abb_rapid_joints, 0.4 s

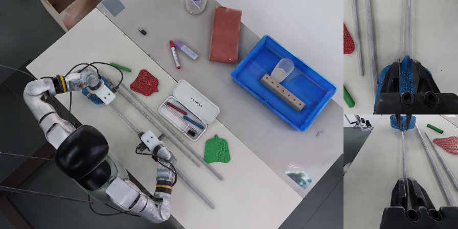R joints -11 -37 31 -11 13 7 53, 196 -5 24, 5 88 -47, 100 -7 -1, 6. L joints -26 80 -37 -14 -13 16 -65, 211 192 38, -2 -35 -94, -100 5 0, 17. Camera 65 -269 1431, 19 16 -97, 65 -76 1
T_ROB_R: MoveAbsJ [-10.9,-37.3,31.0,-10.7,13.0,7.5,52.6], vmax, fine, tool0;
T_ROB_R: g_MoveTo 6.0;
T_ROB_L: MoveAbsJ [-26.0,80.0,-37.4,-14.4,-13.2,15.5,-64.8], vmax, fine, tool0;
T_ROB_L: g_MoveTo 16.9;

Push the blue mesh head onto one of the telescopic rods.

T_ROB_R: MoveAbsJ [-10.9,-37.2,30.9,-10.7,12.9,7.7,52.7], vmax, fine, tool0;
T_ROB_R: g_MoveTo 1.4;
T_ROB_L: MoveAbsJ [-21.0,78.9,-34.7,-7.9,-18.7,6.6,-63.3], vmax, fine, tool0;
T_ROB_L: g_MoveTo 3.4;
